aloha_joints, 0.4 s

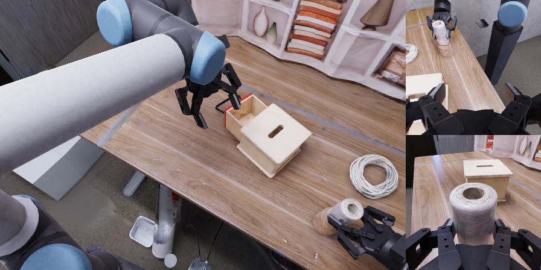R joints -226 -85 139 -107 -32 -133, 430 -206 121, 39 82 -42, 90 -43 0, 48. L joints -189 -86 104 -92 -134 113, 435 141 284, -31 -66 -69, -90 43 0, 85. Camera 109 0 795, 44 25 -86, 50 -87 0
[-3.297, -1.498, 1.823, -1.603, -2.343, 1.975, 0.99, -3.951, -1.481, 2.430, -1.859, -0.565, -2.318, 0.56]

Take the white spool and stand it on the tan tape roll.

[-3.299, -1.500, 1.825, -1.607, -2.342, 1.972, 1.00, -3.952, -1.464, 2.433, -1.878, -0.567, -2.317, 0.09]
